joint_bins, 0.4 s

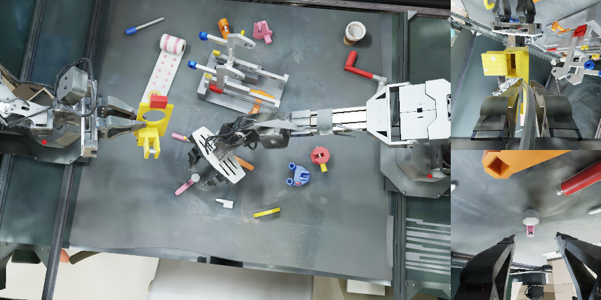R joints 2 31 -2 32 39 115, -102 92 47, -36 40 -84, -70 -71 -4, 46. L joints -41 -54 60 68 50 -100, -29 201 253, 14 -92 -36, 92 26 -31, 7. Camera -196 22 919, 19 1 -98, 9 -100 1

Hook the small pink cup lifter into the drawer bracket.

126 131 128 133 126 122 200 126 128 128 128 130 127 0
